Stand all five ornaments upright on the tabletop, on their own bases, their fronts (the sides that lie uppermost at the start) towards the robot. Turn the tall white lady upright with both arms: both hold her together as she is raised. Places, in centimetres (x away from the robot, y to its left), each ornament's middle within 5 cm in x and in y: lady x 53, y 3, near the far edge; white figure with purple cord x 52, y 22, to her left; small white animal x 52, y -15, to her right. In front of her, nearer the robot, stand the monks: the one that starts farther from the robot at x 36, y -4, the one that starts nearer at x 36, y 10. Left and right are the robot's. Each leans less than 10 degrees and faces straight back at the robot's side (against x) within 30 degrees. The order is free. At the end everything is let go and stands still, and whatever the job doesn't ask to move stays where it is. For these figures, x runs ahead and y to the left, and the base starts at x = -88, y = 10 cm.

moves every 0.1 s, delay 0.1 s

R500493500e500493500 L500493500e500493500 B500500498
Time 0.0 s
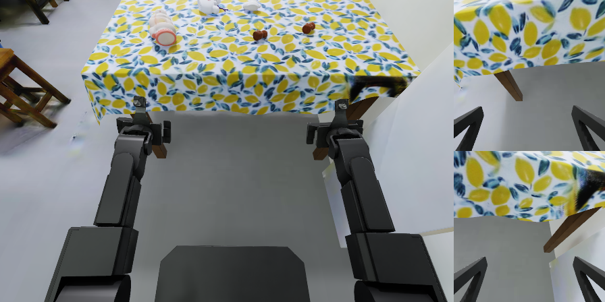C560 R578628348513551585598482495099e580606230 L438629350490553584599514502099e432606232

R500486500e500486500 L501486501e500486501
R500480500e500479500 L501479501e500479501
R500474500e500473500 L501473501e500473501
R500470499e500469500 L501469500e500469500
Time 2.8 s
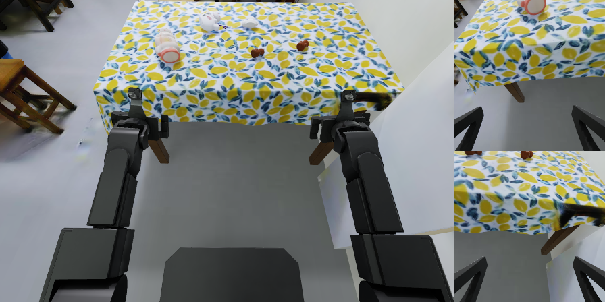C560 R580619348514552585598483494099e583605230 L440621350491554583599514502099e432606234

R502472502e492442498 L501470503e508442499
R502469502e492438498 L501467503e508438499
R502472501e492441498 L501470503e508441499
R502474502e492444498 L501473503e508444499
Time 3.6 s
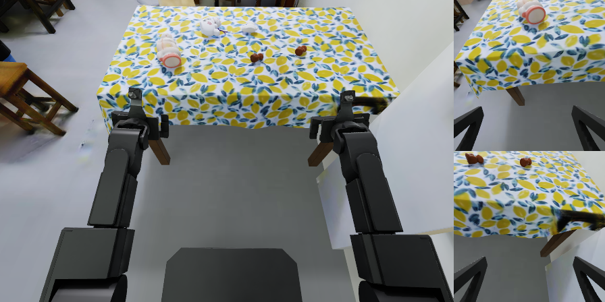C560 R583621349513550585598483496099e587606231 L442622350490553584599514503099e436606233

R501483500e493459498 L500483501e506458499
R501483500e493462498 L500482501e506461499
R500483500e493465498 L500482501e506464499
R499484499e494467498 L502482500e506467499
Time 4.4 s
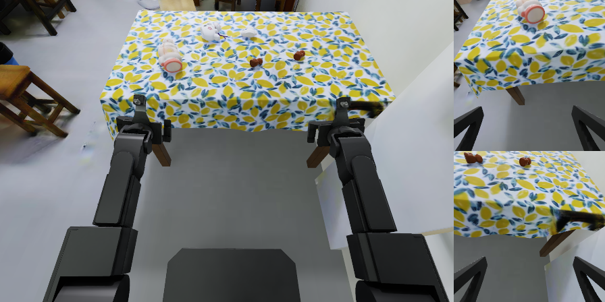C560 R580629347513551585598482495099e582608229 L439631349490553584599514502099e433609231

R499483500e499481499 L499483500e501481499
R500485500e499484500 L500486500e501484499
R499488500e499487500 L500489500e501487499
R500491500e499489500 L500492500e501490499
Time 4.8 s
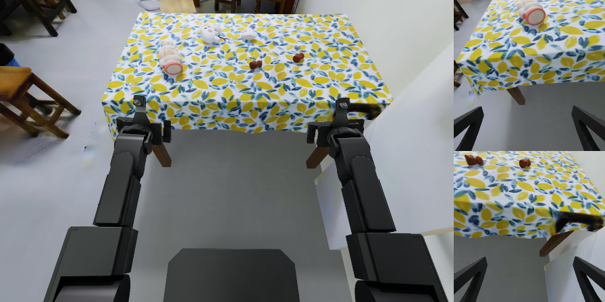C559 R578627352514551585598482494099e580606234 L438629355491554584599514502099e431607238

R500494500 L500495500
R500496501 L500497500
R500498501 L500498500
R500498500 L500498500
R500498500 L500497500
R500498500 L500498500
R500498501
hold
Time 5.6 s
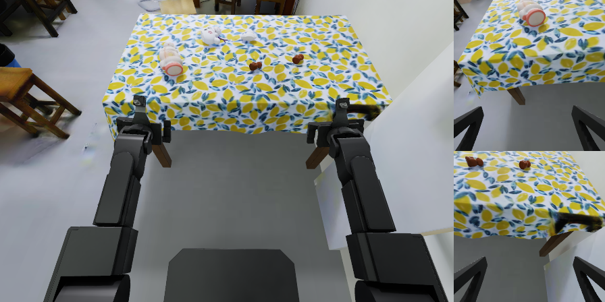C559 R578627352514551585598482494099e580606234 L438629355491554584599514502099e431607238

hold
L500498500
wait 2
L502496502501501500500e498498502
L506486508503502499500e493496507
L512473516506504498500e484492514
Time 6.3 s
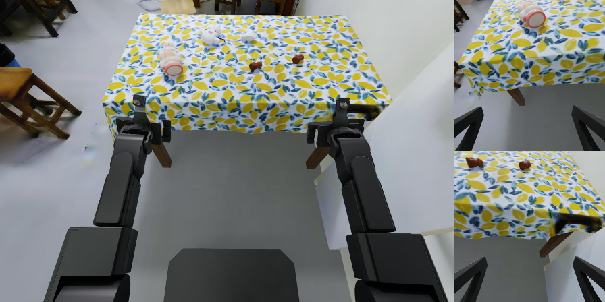C559 R578627353514551585598482494099e580606234 L438629355491553584599513502099e430606239

L521456525510508498500e474487524
L523442529513510499500e464480530
L527439525513512498500e459475533
L533444518511514498500e457470533
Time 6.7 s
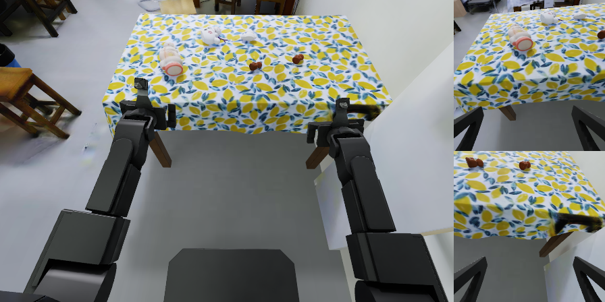C559 R578627353514551585598482494099e580606234 L446615364502543590600506494099e422602247

L532452510508514498500e455464533
L530461503504514498500e454458533
L524473495500513500500e454453530
L516486487497511501500e456450526
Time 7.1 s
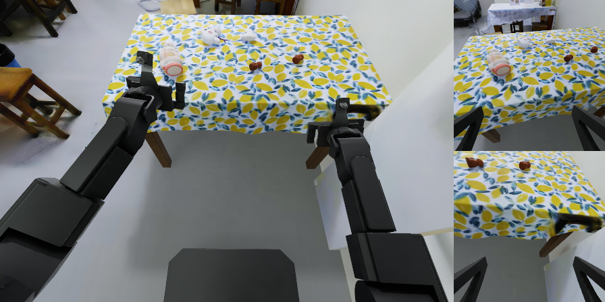C559 R578627353514551585598482494099e580606234 L458599367520535591598499479099e406589260

L505500480493509503500e458447520
L493512474488506504500e461446515
L481518470486502505500e465447510
L471522467485499506500e469449505
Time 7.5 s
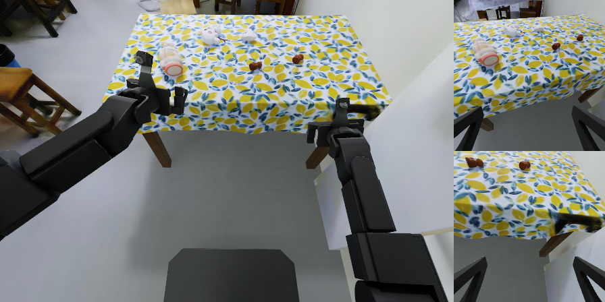C559 R578627353514551585598482494099e580606234 L458602360527547584596495471099e391570268

L465524464485498507500e473453501
L461524463485496507500e477458497
L460521464486494506500e481463495
L465516468488494505500e485470495
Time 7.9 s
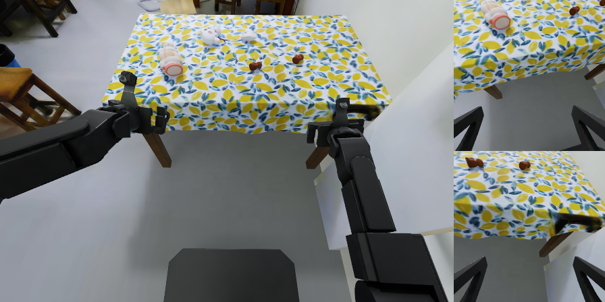C559 R578627353514551585598482494099e580606234 L444612348518566573598497479099e381554269

L473510474491496504500e489477495
L484504483495498503500e493485496
L493500491e496491498
L499499496
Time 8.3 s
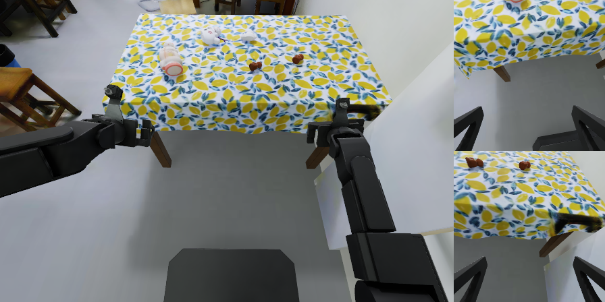C559 R578627353514551585598482494099e580606234 L435617340511574567599500485099e377547267

L498498497
L498499497
L498499497
L498499497
L498498497
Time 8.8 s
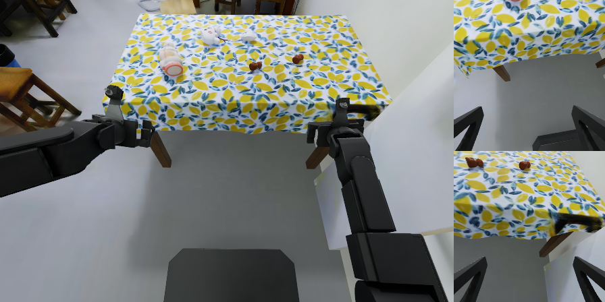C559 R578627353514551585598482494099e580606234 L435617340511574567599500484099e377546268

L498498498
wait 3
R498496502e501498501
R491488507502498501500e504497506
R481478513505496502500e509495513
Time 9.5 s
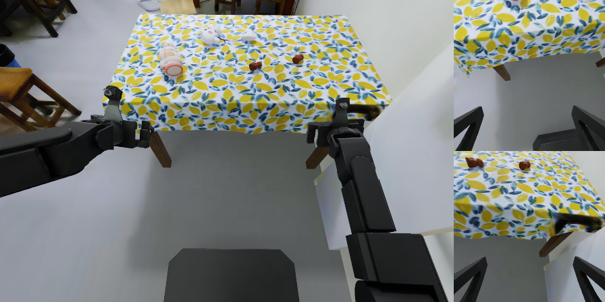C559 R578627353514551585598483494099e580606235 L434617339511574566599500484099e377546267

R469464521507494504500e514491522
R463452526509492503500e520487530
R459447525509490503500e524483535
R452451518507488504500e526480536
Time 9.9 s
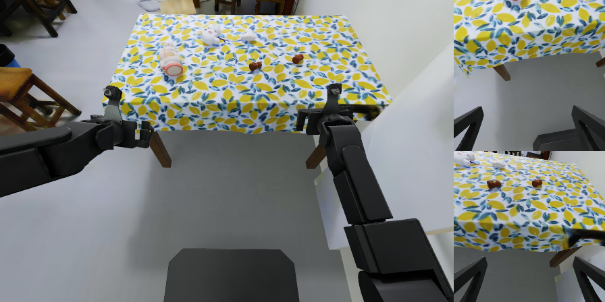C559 R565616360505545589600490500099e584604243 L434617339511574566599500484099e377546267

R448455511506487504500e526477537
R446462504503487503500e526474538
R448471496500487502500e526470538
R452481488497486501500e526468536
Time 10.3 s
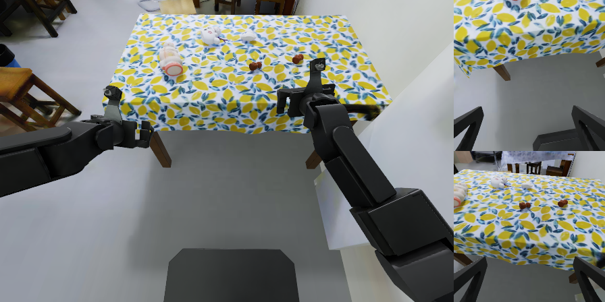C559 R545602364488540591599499514099e592596257 L434617339511574566599500484099e377546267

R461493480493487500500e525466533
R470503475491489498500e523465530
R479511471489491496500e522465527
R488517468487492494500e520466524
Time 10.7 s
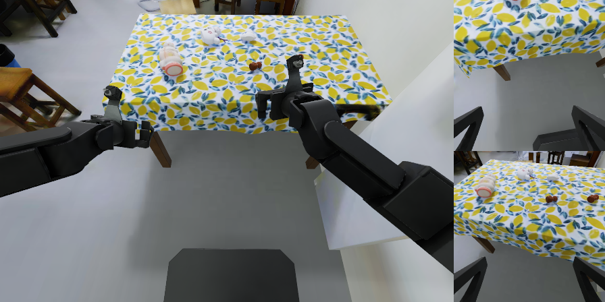C559 R530602356474550583596504527099e600584269 L434617339511574566599500484099e377546267

R497521467487494493500e518468520
R506522468488496493500e517470516
R511521471488497493500e515474512
R514518475490498493500e512478508
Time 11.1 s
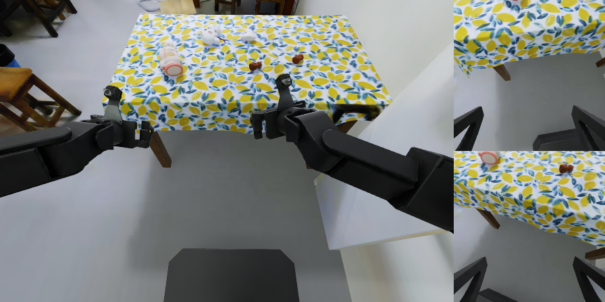C559 R527611344473566570594503533099e606574277 L434617339511574566599500484099e377546267

R514512481493499494500e510482506
R510507487495499496500e507487504
R507502494497500498500e505492501
R506499498
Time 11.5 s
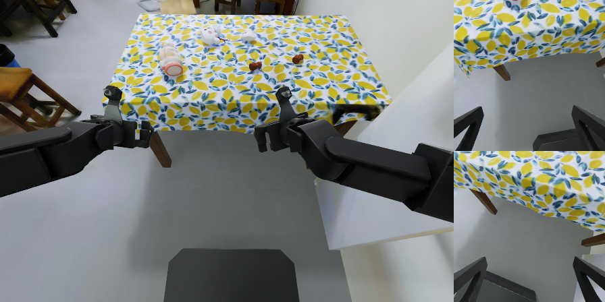C559 R530616338477573564594501534099e608569279 L434617339511574566599500484099e377546267

R505499498
R505499498
R505499498
R505499499
R504499499
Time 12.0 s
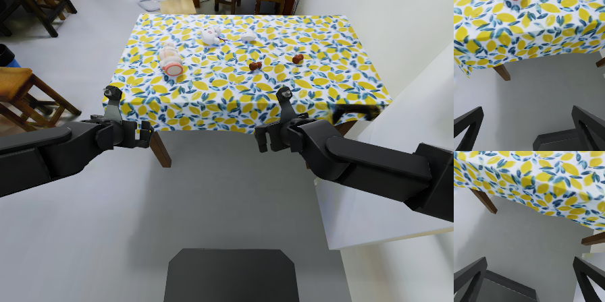C559 R531616337477574563594501533099e609569279 L434617339511574566599500484099e377546267

R503499500
hold
hold
hold
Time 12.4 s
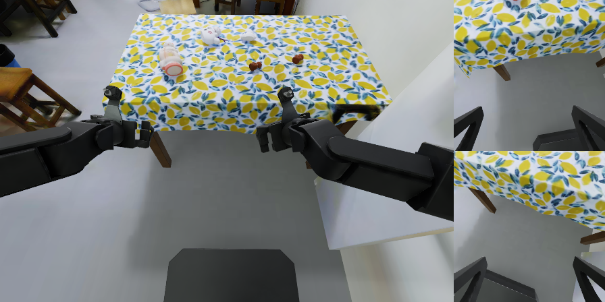C559 R531616337477574563594501533099e609568279 L434617339511574566599500484099e377546267

hold
B505501499
B510502499
B515503499
B519504499
B520505499
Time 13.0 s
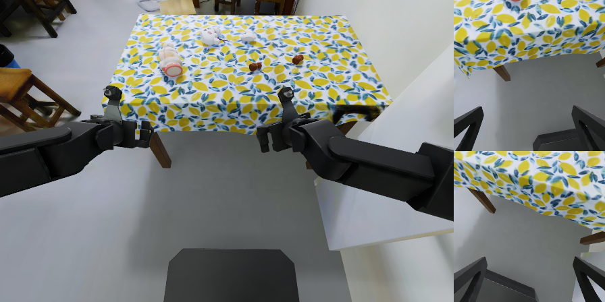C559 R532617338478574563594501533099e609568280 L434617340511574566599500484099e377546268

B520505499
B520505499
B520505499
B520505499
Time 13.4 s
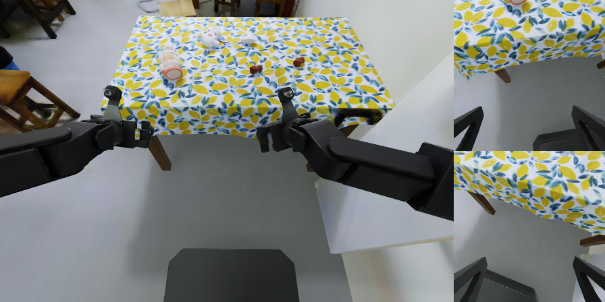C559 R532617338477574563594501533099e609568281 L434617339510574566599500485099e377546267

B520505498
B520505499
B520505499
B520505499
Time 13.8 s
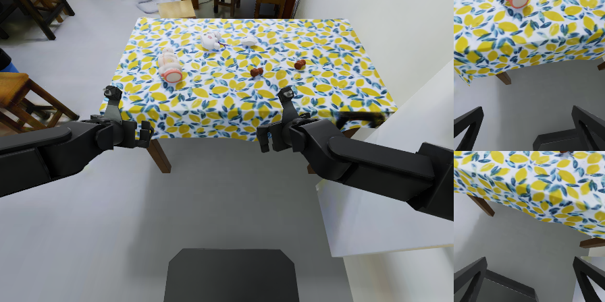C559 R534614336477574563594501533099e611566278 L436614337510574566599500485099e379543265

B520505499
B520504499
B521504498
B521504498
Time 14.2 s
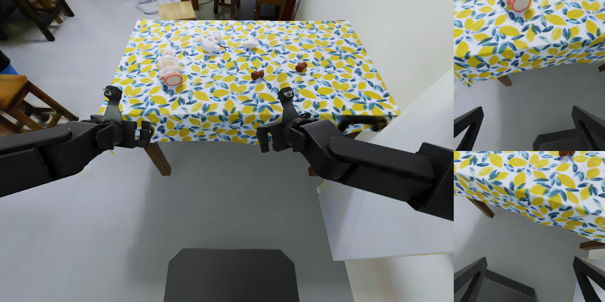C560 R536619336477574563594501533099e613571278 L438619338511574566599500485099e381548266

B521505499
B520505499
B520505499
B520505499
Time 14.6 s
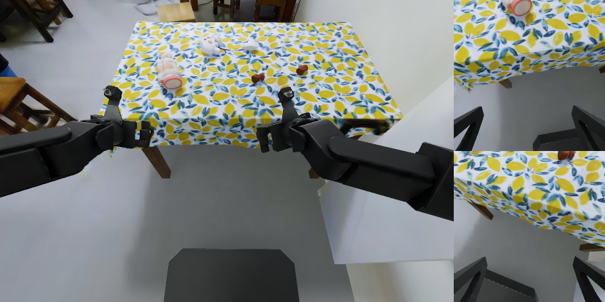C559 R535619335477574563594501533099e612571277 L437620336510574566599500485099e380549264

B520505499
B520505499
B520505499
B520505499
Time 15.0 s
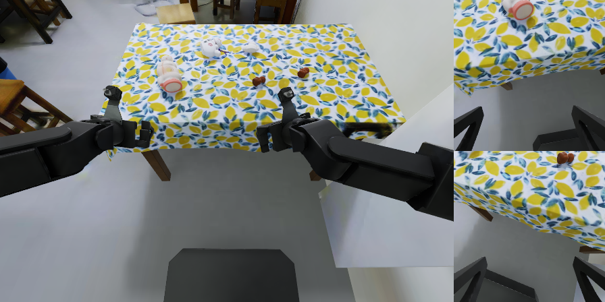C559 R531615338478574563594501533099e609567280 L434615340511574566599500484099e376544268

B520505498
B520505498
B520505499
B520505499
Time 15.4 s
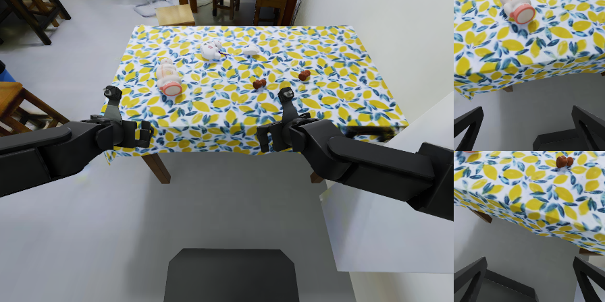C559 R534617337477574563594501533099e612568279 L436617338511574566599500485099e379546266

B520505499
B520505499
B520505499
B520505499
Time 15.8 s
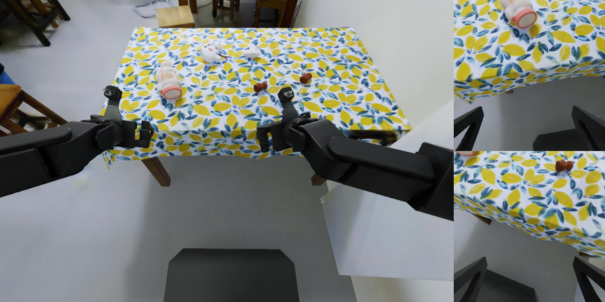C559 R534618334477574563594501533099e612570276 L437618335511574566599500485099e379547263

B520505499
B520505499
B520505498
B520505498
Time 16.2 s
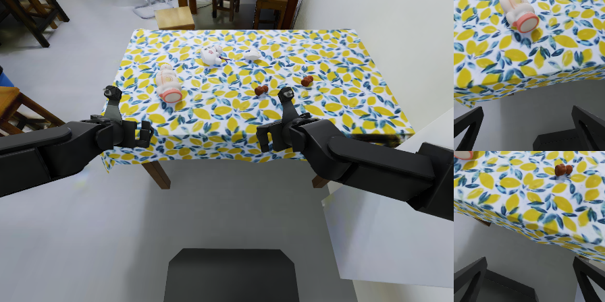C560 R532615337477574563594501533099e610567279 L435615338510574566599500485099e378544266

B520505499
B520505499
B520505499
B520505499
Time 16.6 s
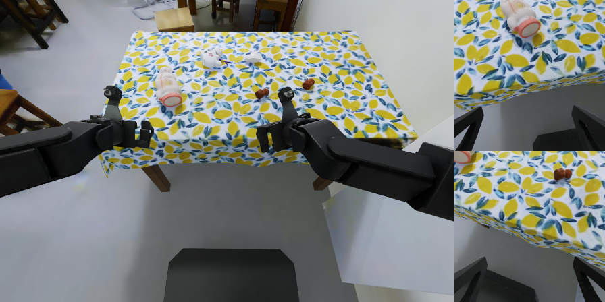C560 R532616336477574563594501534099e610567279 L435616337510574566599500485099e378545265

B520505499
B520504499
B521504499
B520505499
